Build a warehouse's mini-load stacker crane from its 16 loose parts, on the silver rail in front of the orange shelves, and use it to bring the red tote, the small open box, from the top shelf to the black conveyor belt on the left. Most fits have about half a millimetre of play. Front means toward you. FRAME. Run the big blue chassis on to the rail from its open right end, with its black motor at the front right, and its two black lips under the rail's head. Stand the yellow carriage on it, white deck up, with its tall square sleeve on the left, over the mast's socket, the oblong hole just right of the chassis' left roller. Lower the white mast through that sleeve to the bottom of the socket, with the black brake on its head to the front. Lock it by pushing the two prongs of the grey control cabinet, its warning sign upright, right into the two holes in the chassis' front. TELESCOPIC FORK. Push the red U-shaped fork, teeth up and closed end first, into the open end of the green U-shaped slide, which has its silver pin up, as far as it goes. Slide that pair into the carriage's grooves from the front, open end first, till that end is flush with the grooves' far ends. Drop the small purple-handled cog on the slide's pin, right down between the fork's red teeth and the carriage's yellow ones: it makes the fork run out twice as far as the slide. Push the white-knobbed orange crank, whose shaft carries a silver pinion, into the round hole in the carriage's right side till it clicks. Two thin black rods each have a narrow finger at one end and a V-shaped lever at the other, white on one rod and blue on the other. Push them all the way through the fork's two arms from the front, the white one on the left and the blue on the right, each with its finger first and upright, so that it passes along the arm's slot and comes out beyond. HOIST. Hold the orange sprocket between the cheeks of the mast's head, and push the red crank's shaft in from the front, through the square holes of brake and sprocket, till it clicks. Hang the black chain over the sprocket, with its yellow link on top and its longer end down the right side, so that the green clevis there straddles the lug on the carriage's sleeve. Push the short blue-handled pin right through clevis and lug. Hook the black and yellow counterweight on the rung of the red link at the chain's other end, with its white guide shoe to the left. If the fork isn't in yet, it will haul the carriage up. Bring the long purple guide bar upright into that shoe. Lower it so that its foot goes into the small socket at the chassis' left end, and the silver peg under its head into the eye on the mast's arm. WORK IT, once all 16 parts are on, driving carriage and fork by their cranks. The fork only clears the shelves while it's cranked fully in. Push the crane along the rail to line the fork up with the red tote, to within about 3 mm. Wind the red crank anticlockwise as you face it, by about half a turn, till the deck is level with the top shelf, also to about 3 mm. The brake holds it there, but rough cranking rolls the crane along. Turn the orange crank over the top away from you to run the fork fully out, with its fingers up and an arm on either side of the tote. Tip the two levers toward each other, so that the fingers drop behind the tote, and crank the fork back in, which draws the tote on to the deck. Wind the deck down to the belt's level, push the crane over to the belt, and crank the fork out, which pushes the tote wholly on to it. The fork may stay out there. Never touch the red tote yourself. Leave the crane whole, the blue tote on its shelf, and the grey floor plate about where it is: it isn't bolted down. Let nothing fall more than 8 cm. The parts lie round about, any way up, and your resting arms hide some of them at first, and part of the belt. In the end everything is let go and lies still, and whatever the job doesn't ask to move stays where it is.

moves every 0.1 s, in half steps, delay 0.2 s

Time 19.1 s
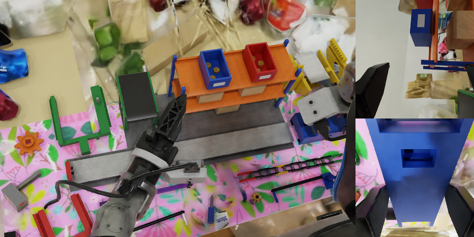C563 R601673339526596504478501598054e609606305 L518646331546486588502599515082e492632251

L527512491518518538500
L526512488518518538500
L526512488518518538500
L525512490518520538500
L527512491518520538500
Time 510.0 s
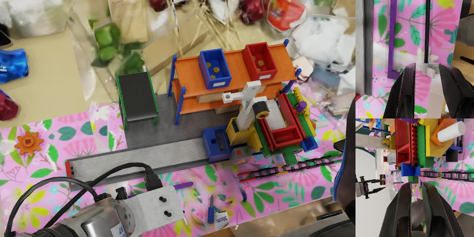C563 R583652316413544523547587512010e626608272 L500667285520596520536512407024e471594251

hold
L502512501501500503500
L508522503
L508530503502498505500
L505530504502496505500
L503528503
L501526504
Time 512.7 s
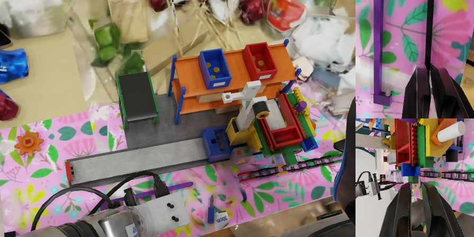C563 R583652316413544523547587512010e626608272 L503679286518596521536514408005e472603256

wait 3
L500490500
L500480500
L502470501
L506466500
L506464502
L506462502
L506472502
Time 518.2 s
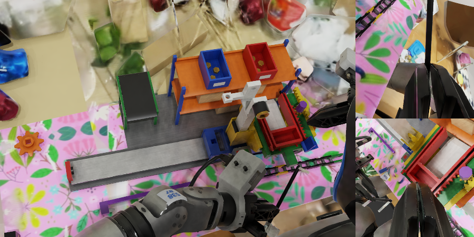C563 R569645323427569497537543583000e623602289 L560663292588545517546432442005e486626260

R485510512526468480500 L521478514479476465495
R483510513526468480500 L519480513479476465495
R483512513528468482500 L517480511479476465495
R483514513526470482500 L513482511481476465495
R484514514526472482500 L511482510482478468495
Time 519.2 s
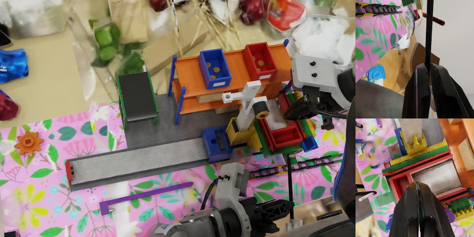C563 R562650327447585495503507600000e617602299 L565661293591518537527406478005e492632251

R496506511511492493500 L504488506495492485495
R498506510508496496500 L505488504496494488495
R500506511507498498500 L506488502494494487495
R498508510 L506488502495492485495
R498508510 L504490501495492485495
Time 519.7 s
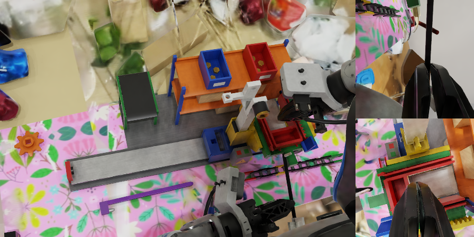C563 R561652327451587496497502600000e615603301 L566661294590513542521403485005e494634248

R501508509 L504490501495492485495
R500508511 L506490502494494487495
R501508509 L506488502494494487495
R498506510 L506488502496494488495e514506486
R500502511 L504492501492488482495e521508478
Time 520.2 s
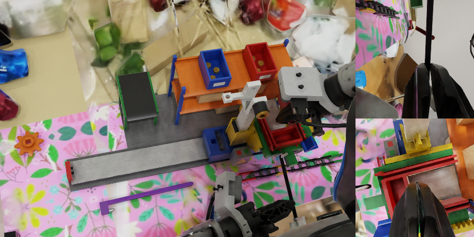C563 R561654327451587496496502600000e615604301 L566661294589509546515402490005e495634246

R498500510 L504496499487486476495
R501498509 L503500499487486478495
R501498509 L502496505493490485495
R499498508 L501490509497496490495
R498496510 L502488507500498494495
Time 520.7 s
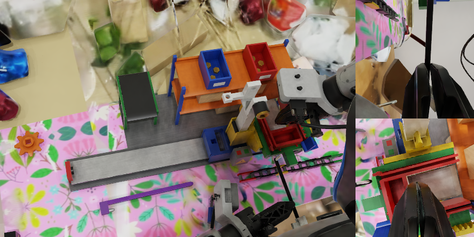C563 R561655327451587496496502600000e615605300 L566662294585504553506400498005e498636243

R498496510 L503488503500500494495
R498496510 L504490499
R498496510 L507490498
R498496510 L507490498
R498496510 L507490498
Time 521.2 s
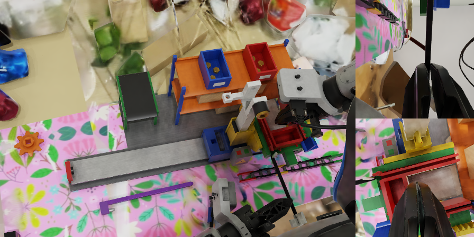C563 R561655327451587496496502600000e615605300 L565662295584503554505400498005e499636244

R500496511 L507488498
R502498507 L507488498
R501498504 L507488498500500494495
R499498504 L507488498
R499498504 L507488498
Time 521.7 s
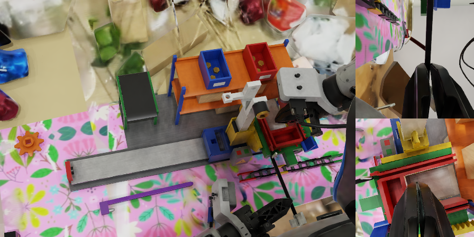C563 R561655328451587497496501600000e615605301 L565662295584503554505400498005e499636244

R499498504 L507488498500502494495
R499498504 L507488498500502494495
R499498504 L505490498
R501498504 L504490499
L504490499
L504492499
L504492499
L504492499
L504492499
L504492499
L504492499
L503494499
L503496499
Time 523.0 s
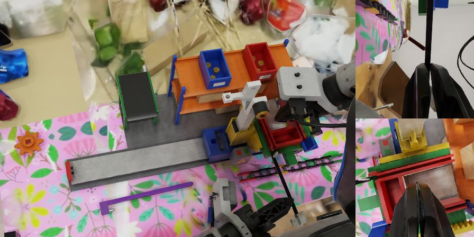C563 R561655328451587498496500600000e615605301 L566661295584502554503400498005e499636244

L503496499
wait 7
R500504500497502501500
R500508500 L500498500
R500512500 L500498500499500502495
R497514497 L498498499
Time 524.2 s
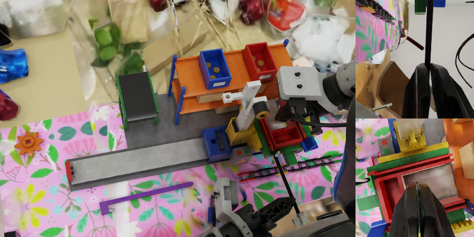C563 R561655329451587499497500600000e615605301 L566660295584501554503400498005e499636244

R499512496
R500514494 L498500499497500501495
R499516496 L498500499
R499516496 Le506502489
R499516496496500501500 L497498501499500504495e507502488
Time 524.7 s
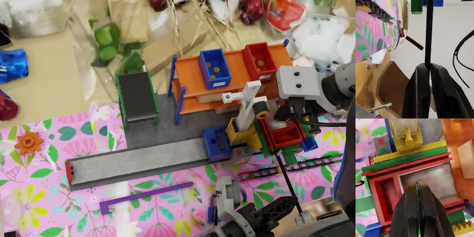C563 R561656330450587499497500600000e614605301 L567659295585501553503400499005e499636243

R500514494 L495502502
R500512489 L497498503
R502510484 L497498501499500504495
R499506485
R498504489 L497498501
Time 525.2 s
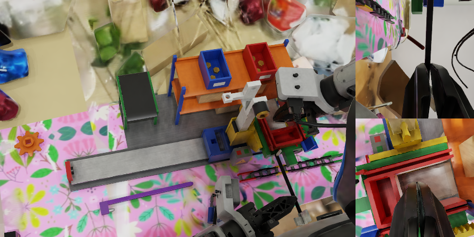C563 R562658329450587498498501600000e614606300 L566659295585504553504400500005e499636242

R498502493 L495502502
R500502494 L494502504
R500504494 L494502504
R500504494 L494502504
R500504494 L494502504
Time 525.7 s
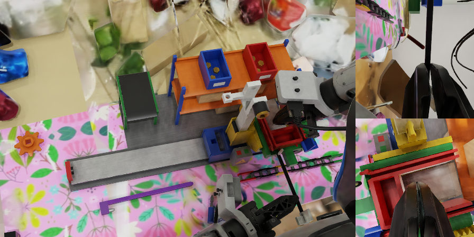C563 R561658329450587498497501600000e614606300 L567658295585504552504400500005e499636242

R500504494 L497502503
R500504494 L497504503e506502494
R500504494 L495504502
R499502496 L495506502
R498502495 L496506501
R499502496 L496506501
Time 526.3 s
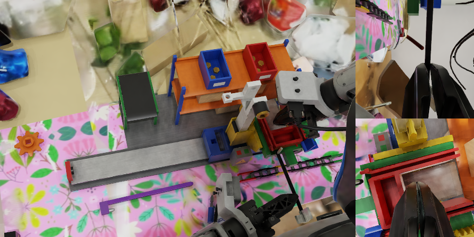C563 R562659329450587498498501600000e614606300 L566658296585504553504400500005e500636242

L496506501
L496506501
L496506501
L496506501
L497506501
L498504499
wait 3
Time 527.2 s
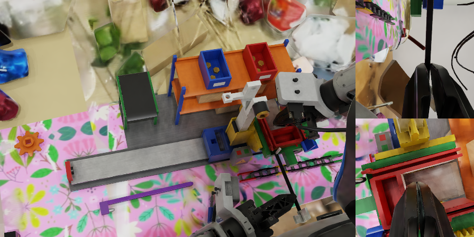C563 R562659328450587497497501600000e614607300 L566659296585505553505400501005e500636242

hold
L499500502
L499500504
L498500506
L497500508
L497500509
L497500509
L498500510
L498500510
L498498510
L497498509e509504499
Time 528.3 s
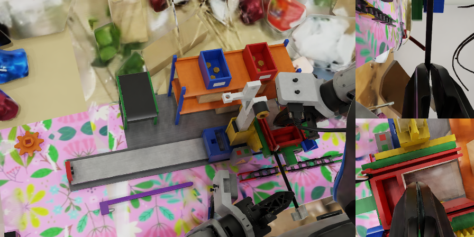C563 R562659328450587497497501600000e614607300 L565659297585505553506400500005e500636243

L497498509e510504497
L497500509
L497502509
L497502509
L498500512
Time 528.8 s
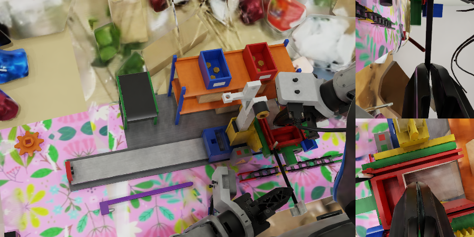C563 R562659328450587498498501600000e614607300 L565659299585505553505400501005e501637243

L498498512
L498498512
L498498512
L496498516
L496498518
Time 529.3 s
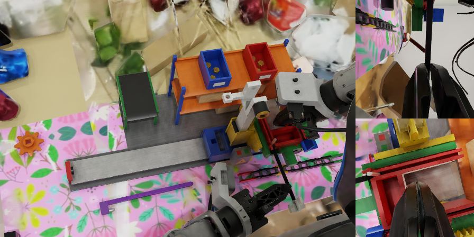C563 R562659328450587498498501600000e614607300 L564659301585505553506400500005e501637245

L495498515
L495498515
L496498518e511504506
L496498516e511504504
L495500515
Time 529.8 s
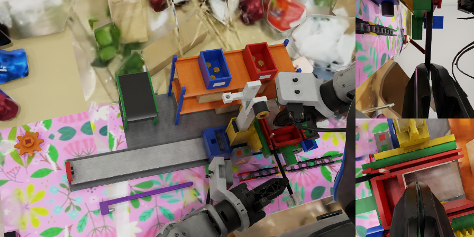C563 R562659328450587498497501600000e614607300 L564659303585505553505400501005e501637247

L494500517
L495500515
L495498515
L494498517
L494498517
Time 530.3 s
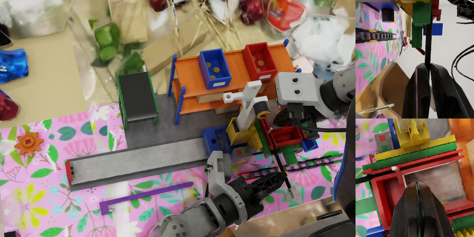C563 R562659328450587498497501600000e614607300 L563659305585505552506400501005e502638248

L494498517
L493498519
L494498517
L494498517e511504506
L493498519e510504508
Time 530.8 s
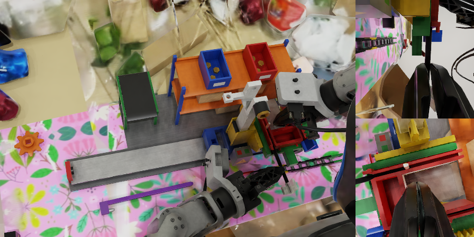C563 R562659328450587498497501600000e614607300 L562659308585505552506400500005e502638250

L492500516
L494500511
L497500509
L497500508
L497500508
